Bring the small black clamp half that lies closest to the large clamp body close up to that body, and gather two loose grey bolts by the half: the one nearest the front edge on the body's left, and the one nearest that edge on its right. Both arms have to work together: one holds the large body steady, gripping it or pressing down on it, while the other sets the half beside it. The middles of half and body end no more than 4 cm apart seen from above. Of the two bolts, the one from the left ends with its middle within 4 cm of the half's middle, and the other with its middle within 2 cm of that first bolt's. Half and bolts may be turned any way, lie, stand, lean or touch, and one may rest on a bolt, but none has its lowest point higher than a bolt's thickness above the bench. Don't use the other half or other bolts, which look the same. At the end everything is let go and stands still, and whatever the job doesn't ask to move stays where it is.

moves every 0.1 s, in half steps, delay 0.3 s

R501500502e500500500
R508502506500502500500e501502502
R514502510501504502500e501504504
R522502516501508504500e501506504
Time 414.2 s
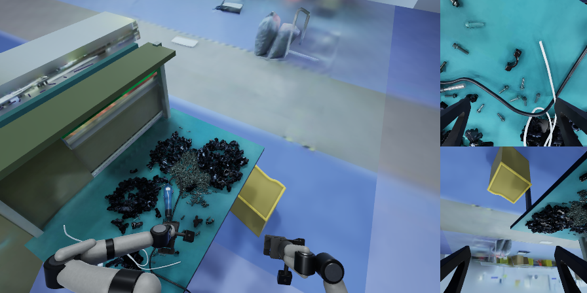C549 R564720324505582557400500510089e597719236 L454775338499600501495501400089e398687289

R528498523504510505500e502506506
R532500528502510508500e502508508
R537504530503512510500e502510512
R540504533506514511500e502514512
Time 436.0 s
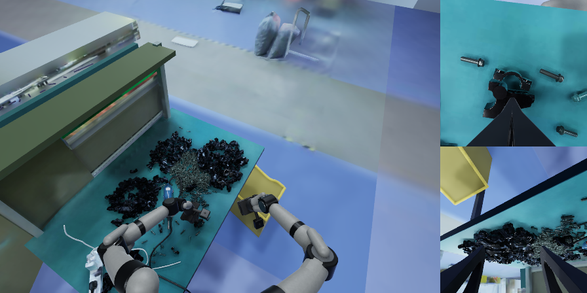C549 R540769386478587544409498458058e582687298 L480797375530595488463500407000e417715311

L501486491512530524500
L501488491510532520500
L501490491511534515500
L505492488511536513500
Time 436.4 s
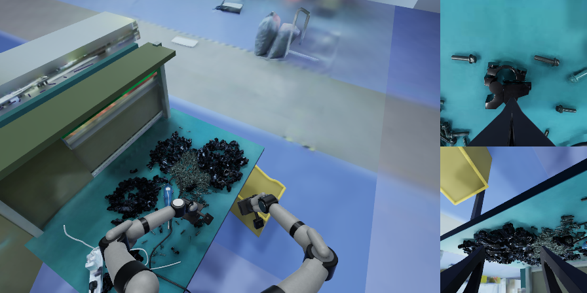C549 R540769386478587544409498458058e582687298 L478795374509599495448501415000e419711313

L503492489509536510500
L499492490509536510500
L501492491509538508500
L497496490509538508500
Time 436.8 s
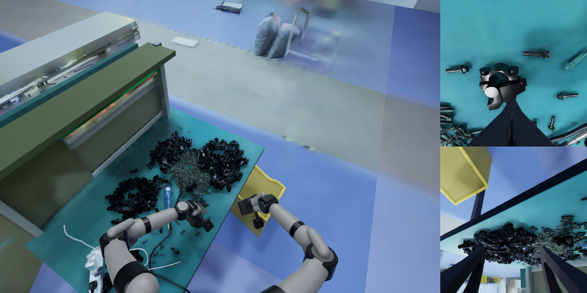C549 R540769386478587544409498458058e582687298 L479794373498600502429500430000e420707314

L496496493508538506500
L495496491506538506500
L497496490508536504500
L495498491508536504500
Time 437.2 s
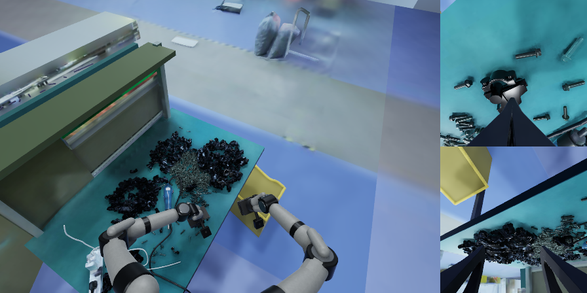C549 R540769386478587544409498458058e582687298 L481794372495599510412501452000e420705314

L494498489505538503500
L497496490505538503500
L495498491505538503500
L494500489505538503500
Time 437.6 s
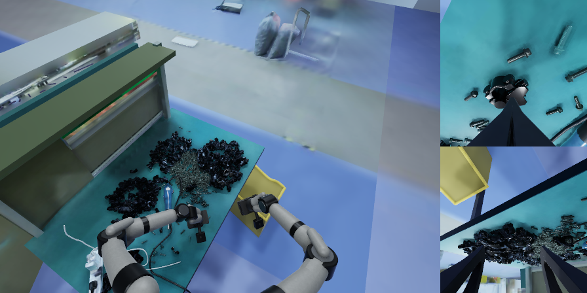C549 R540769386478587544409498458058e582687298 L482794370497599516402501478000e419702314

L494500489504538501500
L493500490504536501500
L491500492504536501500
L493500492503538501500
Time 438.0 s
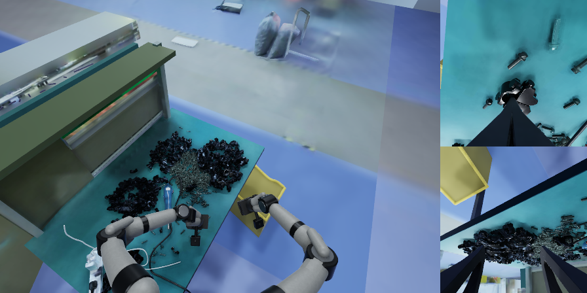C549 R540769386478587544409498458058e582687298 L484793368503598520400502507000e419701314

L493500490503538501500
L497500490503538501500
L498502488503538501500
L499502490503538501500
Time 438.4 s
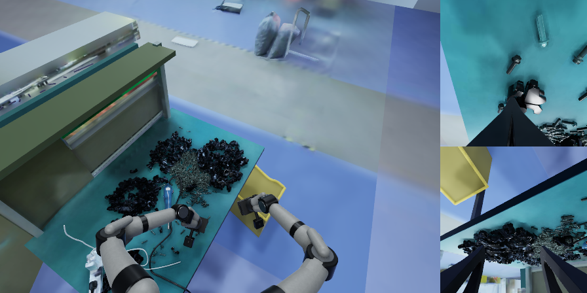C549 R540769386478587544409498458058e582687298 L484793367510597522406502534000e419699314

L501504489500532500500
L501506491500526500500
L499508492501524502500
L499506492501514502500
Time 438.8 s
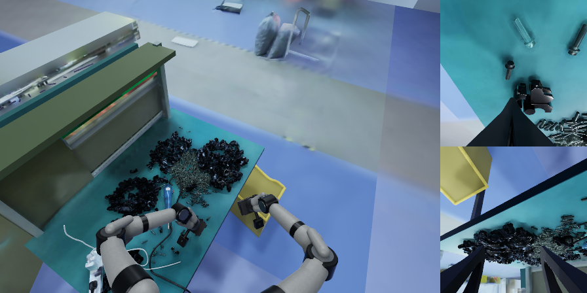C549 R540769386478587544409498458058e582687298 L484794365516597520419501558000e419699314

hold
hold
hold
hold
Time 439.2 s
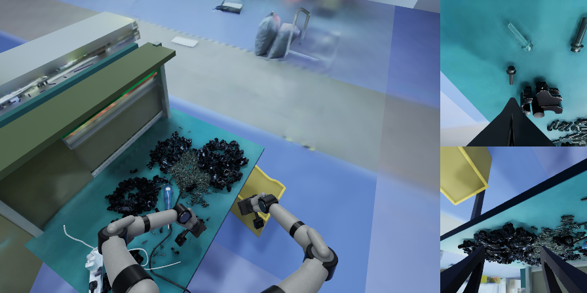C549 R540769386478587544409498458058e582687298 L484796364518597518427501568000e420699314

hold
hold
hold
hold
L499514498500500500530
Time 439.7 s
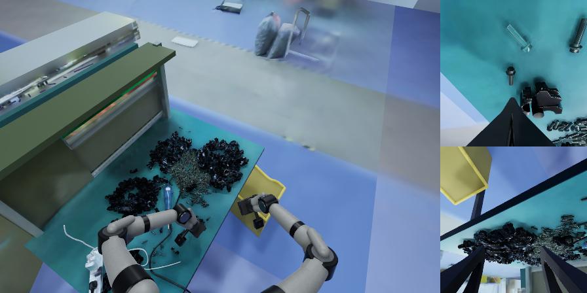C549 R540769386478587544409498458058e582687298 L484796364518597518427500568000e420699314

L501524496500500500530
L502526493500500500522
L505520494
L506516498
L505514503
L504514499
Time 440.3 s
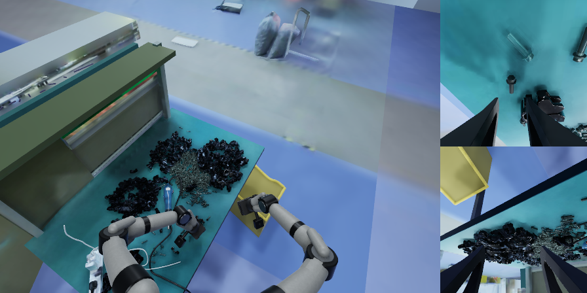C549 R540769386478587544409498458058e582687298 L483798363517597518427500568029e421700314

L504514499
L504514499
L504516499
L506514498
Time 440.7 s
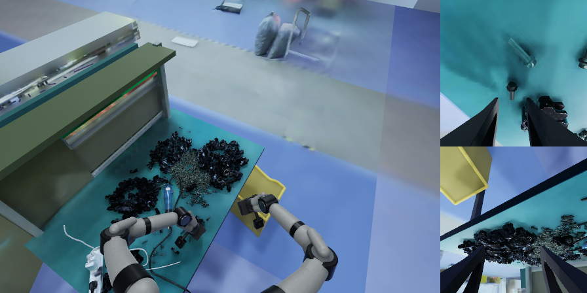C549 R540769386478587544409498458058e582687298 L483801363517597518427500568029e421702315

L504508499
L506504498
L504502499
L504502499
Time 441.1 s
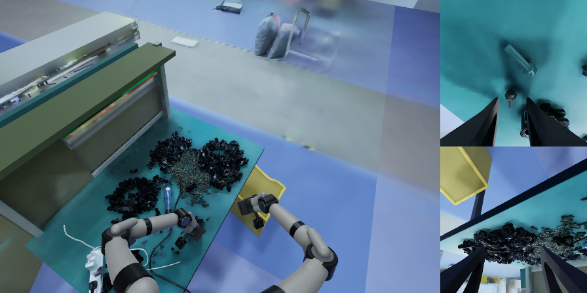C549 R540769386478587544409498458058e582687298 L483803363517597519427499568029e422703315

L504502499
L504502499
L504502499
L504502499
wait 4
